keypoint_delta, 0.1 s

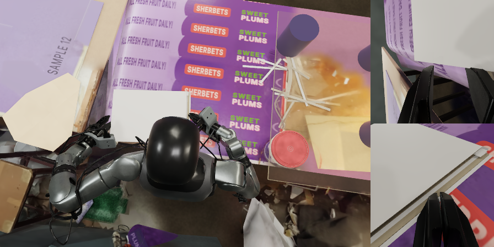R 41 919 208, -75 37 55, 64 20 74, 0. L -273 906 185, 42 51 75, -3 83 -55, 29. Camera 928, 2 98 19, 100 -2 0

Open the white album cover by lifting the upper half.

R500500500501504498501504498 L503498501499502499499494504
